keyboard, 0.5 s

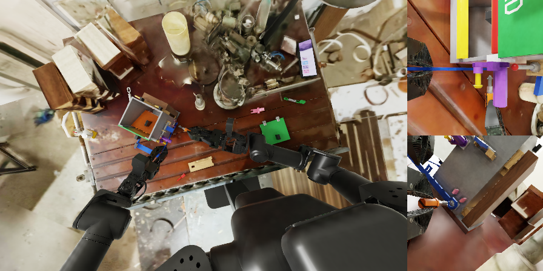R -79 670 25, -95 19 27, 32 71 63, 15. L -205 664 -60, 27 80 54, 90 0 -44, 5. Camera 700, -1 100 0, 100 1 0

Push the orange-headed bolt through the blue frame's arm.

R> a7 w4 x15 L> x5
